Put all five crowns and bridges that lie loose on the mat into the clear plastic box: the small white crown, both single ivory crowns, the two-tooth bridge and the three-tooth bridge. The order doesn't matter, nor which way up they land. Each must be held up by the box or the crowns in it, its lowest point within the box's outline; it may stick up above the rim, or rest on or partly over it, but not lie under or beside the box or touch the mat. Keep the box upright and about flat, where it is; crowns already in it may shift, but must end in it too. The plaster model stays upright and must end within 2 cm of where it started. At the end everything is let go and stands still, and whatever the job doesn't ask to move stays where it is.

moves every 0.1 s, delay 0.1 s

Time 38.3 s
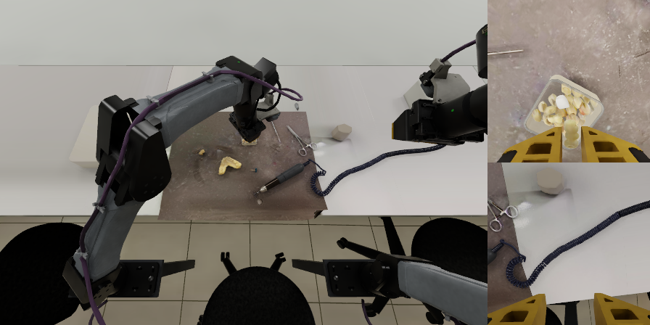C565 R585589306504596529599500488029 L505632334510599510557502418009

hold
L498500500
L498500501
hold
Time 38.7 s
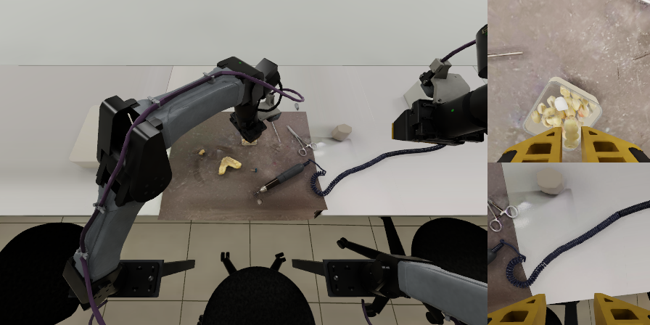C565 R585589306504596529599500488029 L505632334509599510557503418009

hold
hold
L499499500500500500521
L499498500500500500521
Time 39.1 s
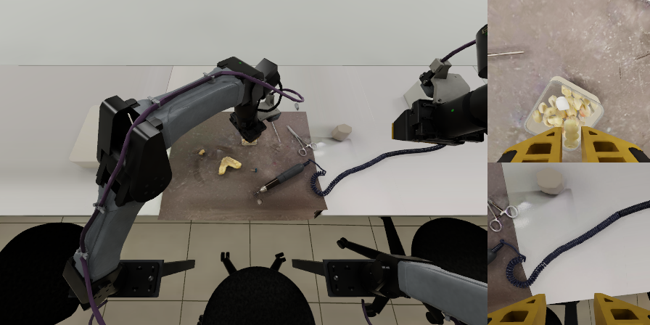C565 R585589306504596529599500488029 L505632334509599511557504418012

L499490499499500500517
L499483500
L499469500
L496461499
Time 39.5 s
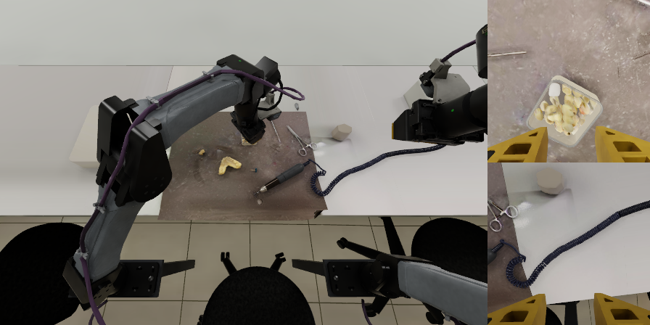C565 R585589306504596529599500488029 L506628335510599512557504418029

L482470493496496501500
L467484486493493503500
L451500480491489505500
L439500481492485503500
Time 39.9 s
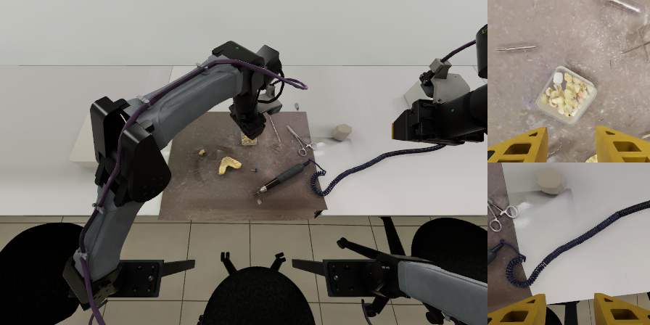C565 R585589306504596529599500488029 L500627331505600505559502419029

L437496488497482500500
L440495494500481498500
L447497497502483498500
L453499497502484498500
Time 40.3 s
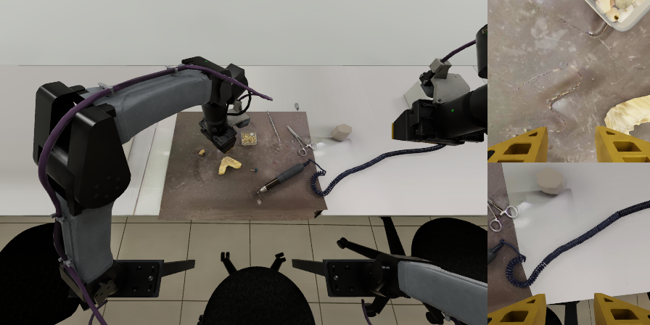C565 R585589306504596529599500488029 L478632324498600497572499431029

L465497499502488498500
L474493501503490498500
L487488505504494497500
L494485505505496497500
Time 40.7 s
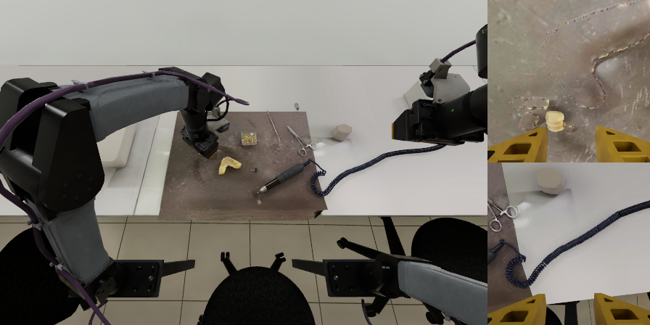C565 R585589306504596529599500488029 L468636321497600494579499439029

L498483506505498497500
L498483505504498497500
L497483504504498498500
L497484504503498498500
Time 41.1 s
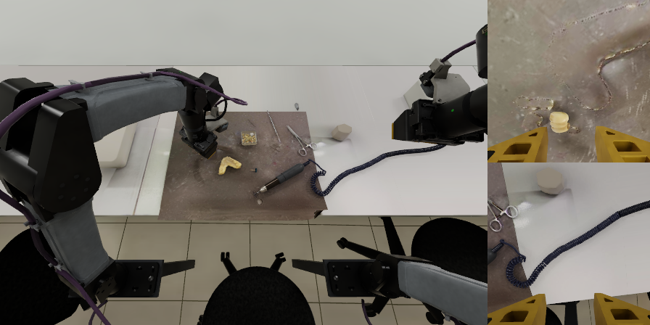C565 R585589306504596529599500488029 L468635322498600496579499439029

L497486503503498498500
L497491501
L498497499
L499501498
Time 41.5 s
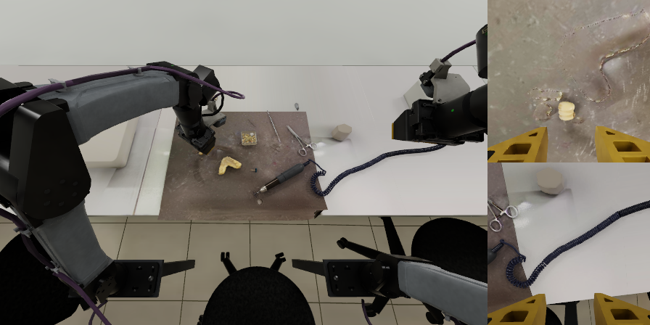C565 R585589306504596529599500488029 L468631324500600500580500441029

L499502498
L500502498
L499502498
L499502498
L499502498
L499502498
L499502498
L499502498
L499502498
L499502499
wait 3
L499506499
L498511499
L497515500
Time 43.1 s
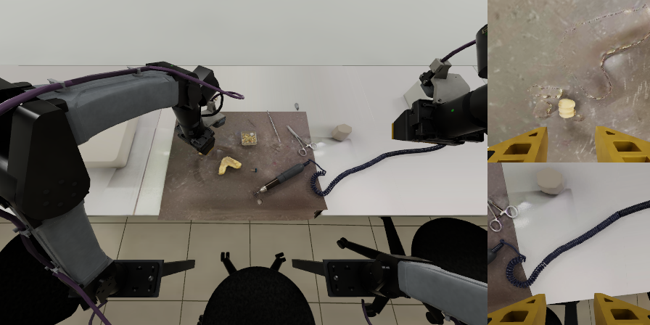C565 R585589306504596529599500488029 L467632322499600497581499441029

L499516504
L502515508
L504514509503501498500
L504513509503501499500
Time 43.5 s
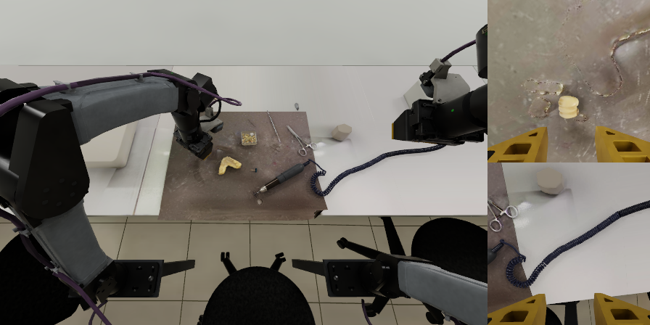C565 R585589306504596529599500488029 L465635321498600496581499441029

L504514508
L503513507
L503512506
L503510505
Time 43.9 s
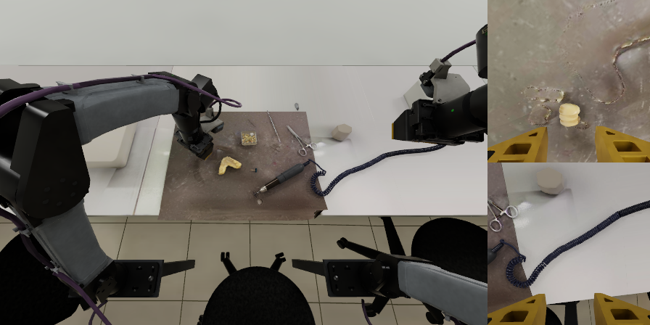C565 R585589306504596529599500488029 L465636321499600497581499441029

L503510505
L503508504
L502505503
L502501502
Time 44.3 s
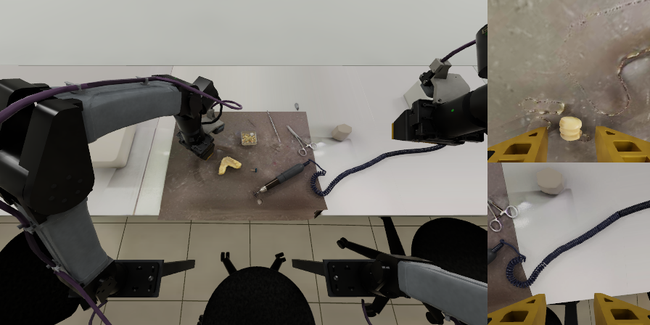C565 R585589306504596529599500488029 L466639322499600498581500441029

hold
hold
hold
hold
L500499500500501500471
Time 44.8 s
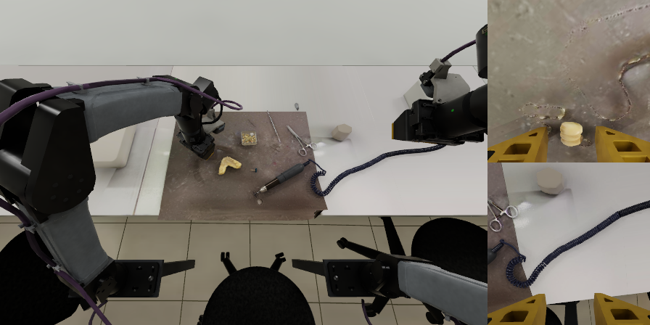C565 R585589306504596529599500488029 L466639323499600498581500441029

L500499500500501500471
L500499500500501500488
L500499500500501500487
L500499500500501500487
L500491500
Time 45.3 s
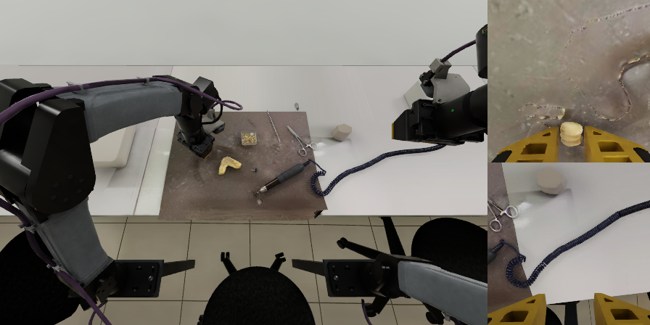C565 R585589306504596529599500488029 L466639323499600498581500441013

L500482500
L500466500
L501451500
L511448504502500498490
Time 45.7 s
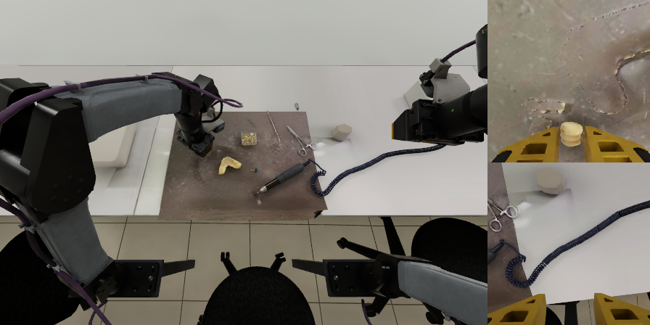C565 R585589306504596529599500488029 L467635324499600498580499441013

L520450505503500497490
L541462510505499496490
L560475514506499494490
L574492516506498494490
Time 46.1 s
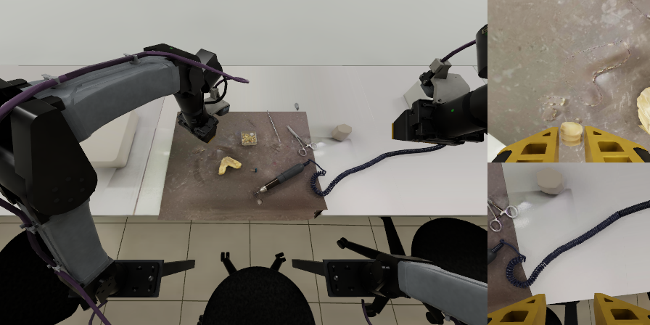C565 R585589306504596529599500488029 L477622330504600507579501439013

L577505517504496494490
L565511515503494495490
L554510515503494495490
L531511508502494496490
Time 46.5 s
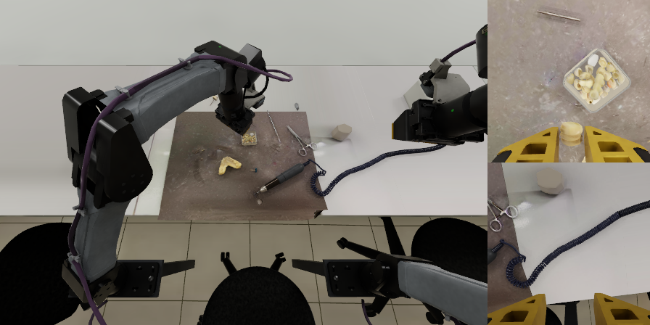C565 R585589306504596529599500488029 L500626337510599512578500438013

L516512503500494497490
L506513500499495498490
L505516499500496499490
L505516500500497499490
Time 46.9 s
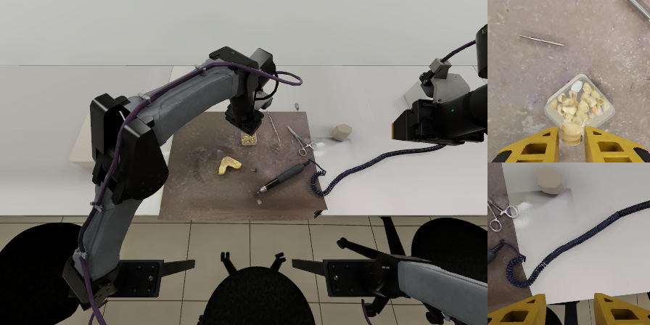C565 R585589306504596529599500488029 L503629337510599512580500439013

L506514501500497498490
L507507502501497497490
L507506502501497498490
L506505501501497498490
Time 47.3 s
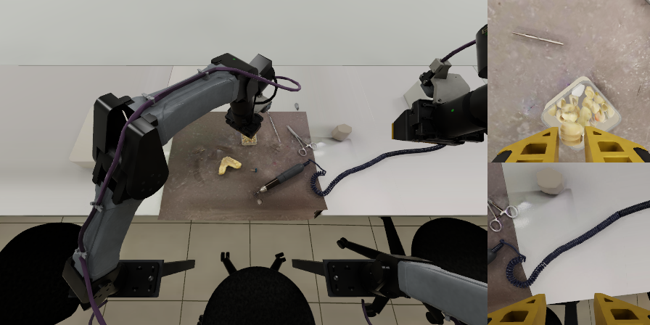C565 R585589306504596529599500488029 L502632337510599512580499440013

L506503501501497498490
L506503501501497498490
L505502500500497498490
L505502500
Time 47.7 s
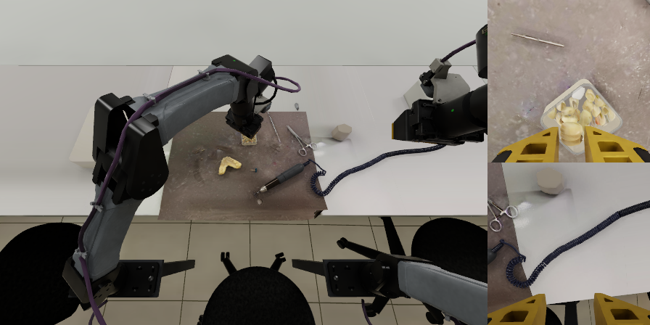C565 R585589306504596529599500488029 L503632337510599513581499441013

L504502499
L503502499
L502502499
L501502499
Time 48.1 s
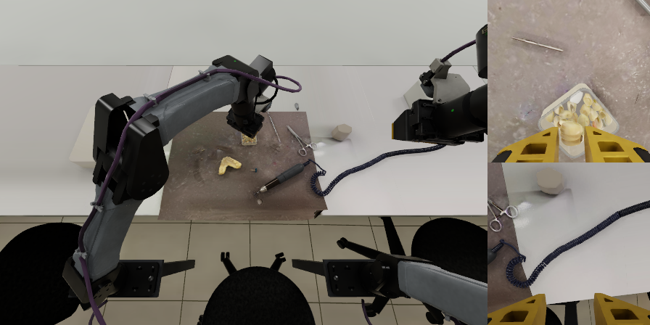C565 R585589306504596529599500488029 L504632337511598513582499442013

hold
hold
hold
hold
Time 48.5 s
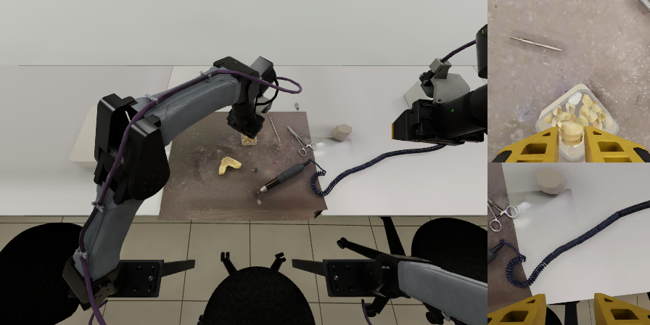C565 R585589306504596529599500488029 L504633337511599513582499442013

hold
L500498500500501500517
L500497500500501500517
L500490500500501500515
L500483500
L500471500
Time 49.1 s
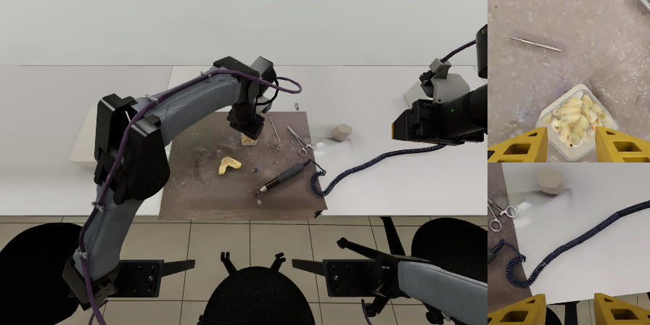C565 R585589306504596529599500488029 L504632338511598514582499442029

L498462498
L493461492
L488466486
L484474480497501503500
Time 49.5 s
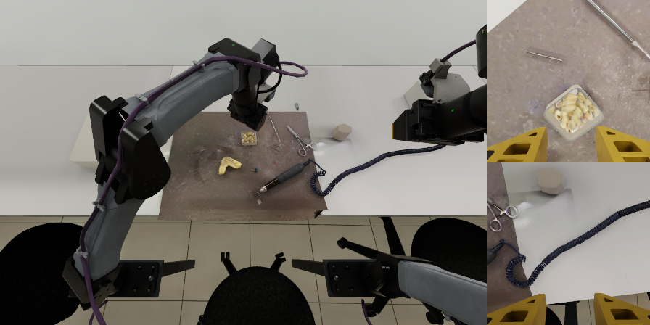C565 R585589306504596529599500488029 L505623338512598515582499442029

L483469479
L485466481
L488463485
L492466490503501498500
